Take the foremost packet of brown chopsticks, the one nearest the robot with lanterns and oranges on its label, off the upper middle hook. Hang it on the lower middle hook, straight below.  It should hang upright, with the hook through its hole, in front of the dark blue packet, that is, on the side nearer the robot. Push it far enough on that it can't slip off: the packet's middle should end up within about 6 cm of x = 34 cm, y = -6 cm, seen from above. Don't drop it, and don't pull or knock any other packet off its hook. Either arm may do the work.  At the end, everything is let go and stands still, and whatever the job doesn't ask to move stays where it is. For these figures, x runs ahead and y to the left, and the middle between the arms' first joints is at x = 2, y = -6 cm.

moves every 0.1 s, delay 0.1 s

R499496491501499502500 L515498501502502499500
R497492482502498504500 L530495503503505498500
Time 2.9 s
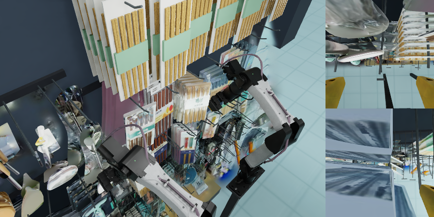C547 R564694442470590533575501566094 L461693352468588535575501566094

R496490476503497505500 L539493503505506498500
R496486472505497508500 L544492502507507499500
R497486471505496508500 L546495501507508498500
R496488474504496508500 L542499501505507497500
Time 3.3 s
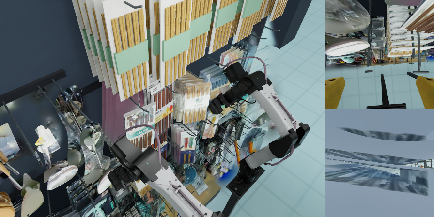C547 R563691434465587536572501569094 L474690352471586542580498560094

R493487474505495509500 L541501502505508498500
R491487473506494510500 L543505501505509498500
R493489478505496509500 L533504499504507499500
R493488478506495510500 L530506499505507501500
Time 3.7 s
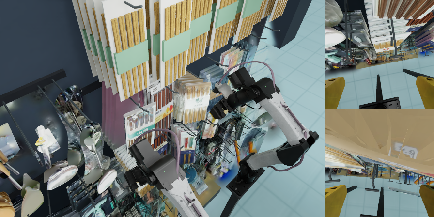C547 R561687427456581539568501574094 L488691353477584549586495550094

R491487478507494510500 L530510501506508503500
R489485476510492511500 L530515503506509505500
R488482478511492512500 L526516504507508508500
R487481482512493513500 L519519509508507510500
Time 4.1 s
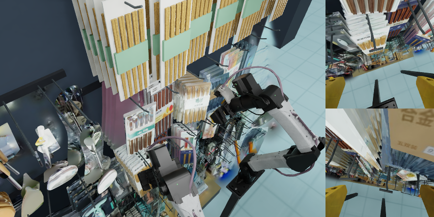C547 R556682419441570541558501581094 L499694354481578560593495536094

R486480485512494513500 L514521512508505511500
R484479487512494513500 L512523516510503512500
R482476489512495513500 L511523519512502512500
R480473489512495514500 L511523520514499512500
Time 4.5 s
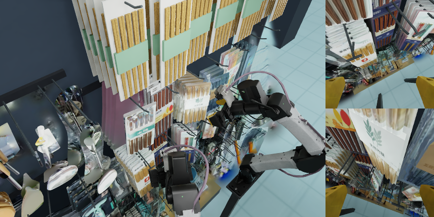C547 R549674413426552542548498588094 L507701362481566573597501524094

R480471489511496515500 L511523521516498512500
R480472489510498516500 L512522518518496511500
R480472489509499516500 L511522514518494510500
R489481494506501511500 L504516507513492507500
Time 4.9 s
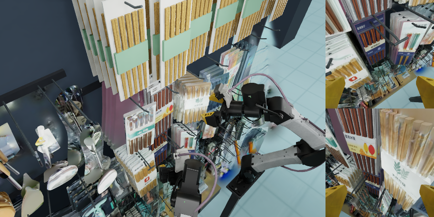C547 R540662407413529540540495591094 L516708371481546586598505519094

R492483495504502509500 L501514502512491505500
R491482493503502510500 L502511500514491503500
R490480492503501511500 L505512499514493503500
R494489497502502507500 L500510498509493503500
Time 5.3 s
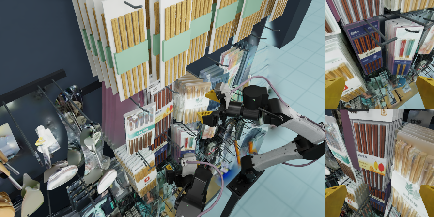C547 R536655403409516539539496592094 L521713373477533592597504522094

R494493498501502505500 L497508496508493502500
R494493496500502505500 L497507495508493500500
R494493495500501505500 L498508494507494500500
R496495497500501504500 L498507495506495500500
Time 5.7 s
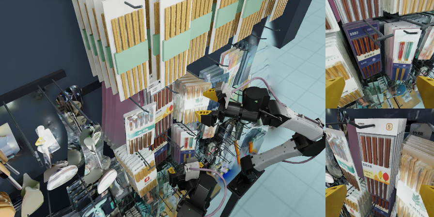C547 R534652401408510538538498592094 L522715372474525593596503526094

R497495498500502503500 L498505495506495500500
R496495497500501504500 L498505495505496500500
R496494497500501504500 L499506495505496500500
R497495498500501504500 L499505496505496500500
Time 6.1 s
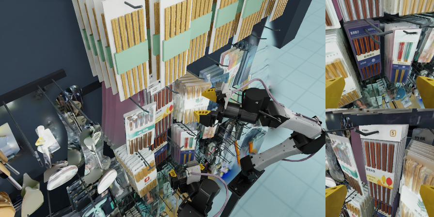C547 R532649399408506538538499592094 L523717371473520594596500528094

R498497499 L498505497503497500500
L496504497501497501500
L497502498
L498502498
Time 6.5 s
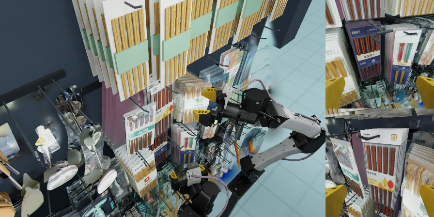C547 R532649399408504539539500592094 L523718371471518594596499530094

L498502498
L498502499
L498502499
L498502499
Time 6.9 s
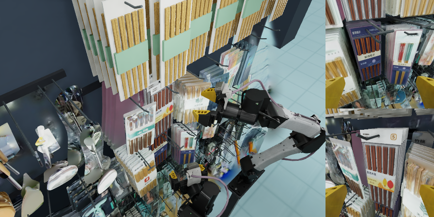C547 R532649399408504539539500592094 L523717371471518594595499530094

L498502499
L498502499
L499502499
L499502499
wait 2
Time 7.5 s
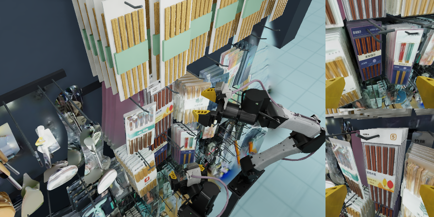C547 R532649399408504539539500592094 L523718371470518594595500531094

hold
R495513504499500497465
R489526509497501494465
R484537512496501492484
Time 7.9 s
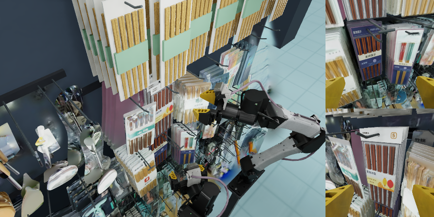C547 R530652400409507541541499591059 L523718371470518594595500531094

R487527508496499494500
R483526509496498494500
R479525512496498494500
R478525511496498494500
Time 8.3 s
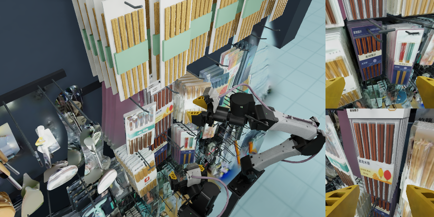C547 R525662405411515543543498590059 L523718370470518594595500531094

R474521512495497493500
R469518515495497493500
R475509512496497496500
R480496509497496500500
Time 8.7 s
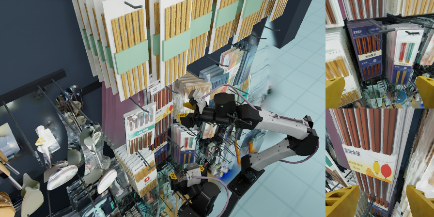C547 R515674411414528542543497590059 L523718370470518594595500531094

R483484508498497504500
R483482509499498505500
R482487508500498503500
R484489507500498502500
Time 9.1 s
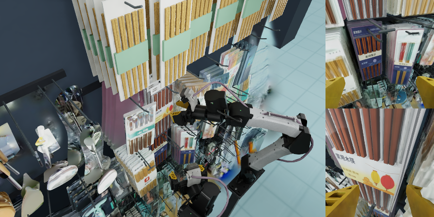C547 R509673413413528541542498591059 L523718370470518594595500531094

R485487506500498503500
R488486502500496503500
R490486499500494503500
R492486496500491503500
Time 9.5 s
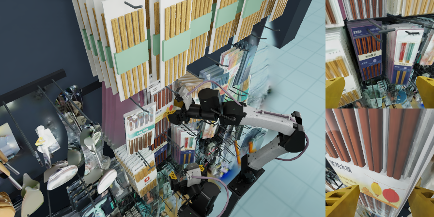C547 R505673414412529539540499591059 L523718370470518594595500531094

R493486494501488503500
R499487492501484503494
R503487491501480503494
R507488489502477503491
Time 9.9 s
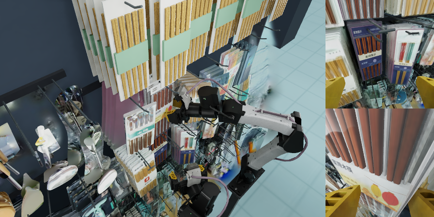C547 R505673414409529529531501595054 L523718370470518594595500531094

R510487486502475503494
R511488483502475503492
R512491482502476502494
R511492481502478502491
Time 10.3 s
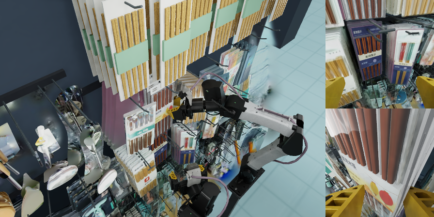C547 R507672414405528512513502599043 L523718370470518594595500531094

R512491481502480502494
R512490481502483502492
R512489482502485503494
R510487489502487503505
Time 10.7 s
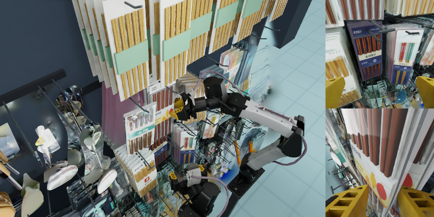C547 R509673410404528497498503600032 L523718370470518594595500531094

R509487496502489503507
R506487502502490503512
R503485505502490503509
R499489502502491502500
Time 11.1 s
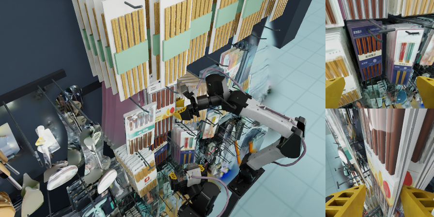C547 R511672412404527491491503600047 L523718370470518594595500531094

R496490498502492502500
R496490495502494502481
R498490495502495502481
R500490495501496502474
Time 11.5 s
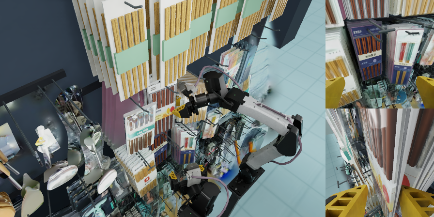C547 R509672412405527488488502599029 L523718370470518594595500531094

R502490496501497502483
R502490496501497502490
R502490496501497502500
R502490496501497502500
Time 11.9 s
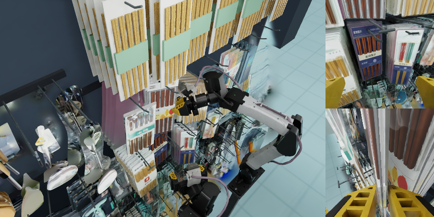C547 R509672412405527487487502599011 L523718370470518594595500531094

R503490496501498502500
R504490496501498502488
R504489495501498502488
R506489493501498502492
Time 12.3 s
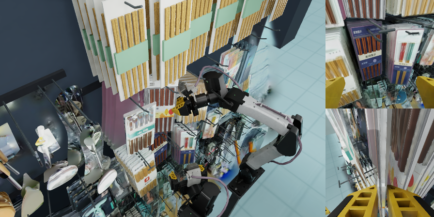C547 R509672412405527486487502599009 L523718370470518594595500531094

R508488492501498502492
R510487490501498502492
R511487489
R512488488502499502492
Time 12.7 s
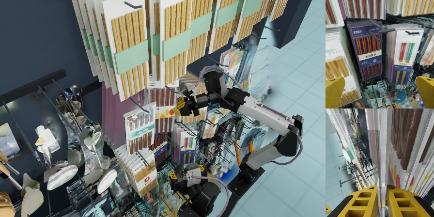C547 R511672411405528486486503599009 L523718370470518594595500531094

R511488488502499503492
R509490490502499502492
R507493493
R505495496
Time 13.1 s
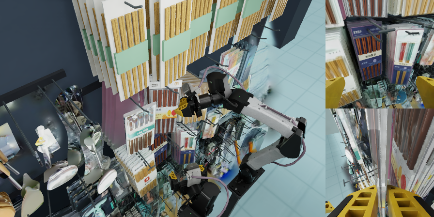C547 R512670409405527486486502599009 L523718370470518594595500531094

R505494496
R505493496
R504494496
R504493496
R504493496
R505493496
R504493496
R504493496
R504493496
R504493496
R504493496
R504493496
R504493496
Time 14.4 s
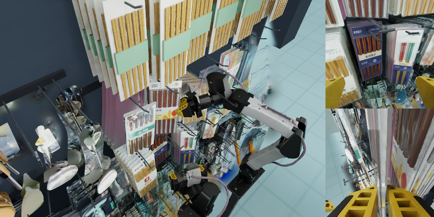C547 R513670408405527486486502599009 L523718370470518594595500531094

R503493497
R502495498
R502495498
R501495498
R501495498
R501495498
R502495498
R501495498
R501495498
R505495496500492502492
R508495494500485502492
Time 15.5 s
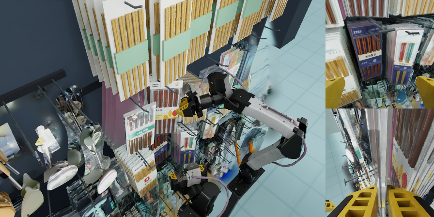C547 R513670408405527485485502599009 L523718370470518594595500531094

R511494490501480502492
R510491489502479503491
R510489487502481505491
R511487485503483506491
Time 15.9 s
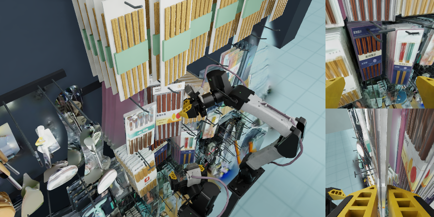C547 R517671405409529470470505595009 L523718370470518594595500531094

R512486484502486506491
R513484484502488505491
R517484480502493505491
R521482476503496505491
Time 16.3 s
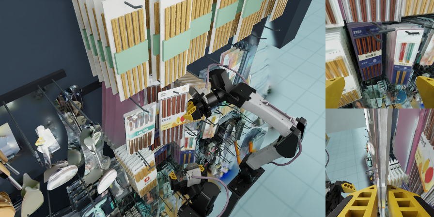C547 R521670401413528461460505592009 L523718370470518594595500531094

R527485469502500505491
R529493466500504503491
R521500474498505500491
R516512482497508498491
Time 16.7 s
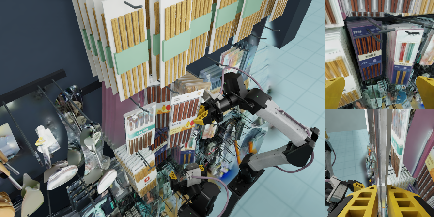C547 R531665389410524463461497592009 L523718370470518594595500531094

R513524486496509497491
R509537491496509496491
R506541497497508496491
R501535503497507496491
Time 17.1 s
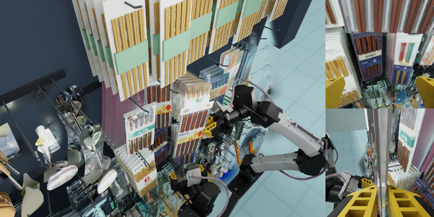C547 R537673383408524468466497594009 L523718370470518594595500531094

R498537505497505496491
R496539506498503497491
R497544505498502497491
R498544505499501497491
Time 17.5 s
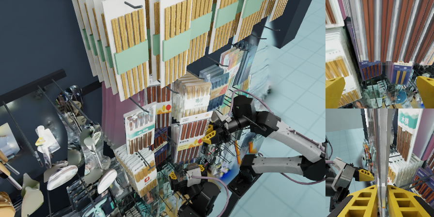C547 R537686383408526470469499595009 L523718370470518594595500531094

R498544504
R498544504
R499544505
R499545505500500498491
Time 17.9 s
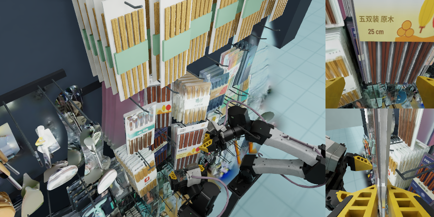C547 R536701384408527471470500595009 L523718370470518594595500531094

R499544503
R500530501
R500530502
R499532503
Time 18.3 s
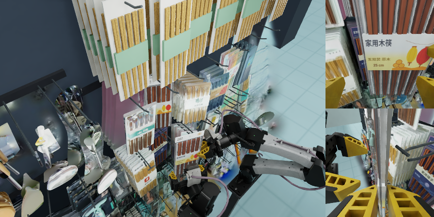C547 R536714385409529471470501596009 L523718370470518594595500531094

R500542502500499499491
R501531500
R500531501
R498534502
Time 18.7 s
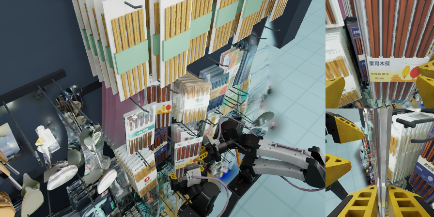C547 R536724386408528472471499596009 L523718370470518594595500531094

R499543502
R499548502498497497491
R499544503499497497491
R500540501498496497491
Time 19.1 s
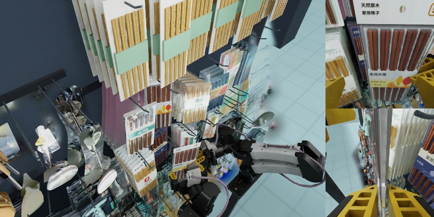C547 R534737388408529472470498596009 L523718370470518594595500531094

R503528498498497498491
R501521500498496498491
R498516503499496500491
R497516504499496500491
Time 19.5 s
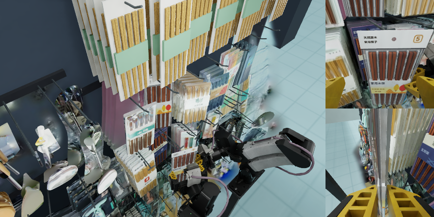C547 R533746390409530471469500595009 L523718370470518594595500531094

R498514502499496499491
R499509501498496499491
R497503503499497501491
R494497505500497502491
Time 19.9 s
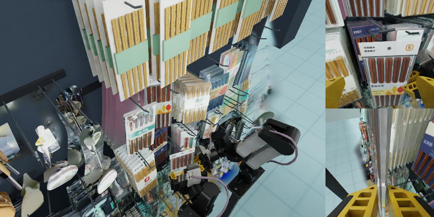C547 R532750391411532469468502595009 L523718370470518594595500531094

R492496507500497502491
R491494508501498503491
R494496506500498502491
R496495503500498502491
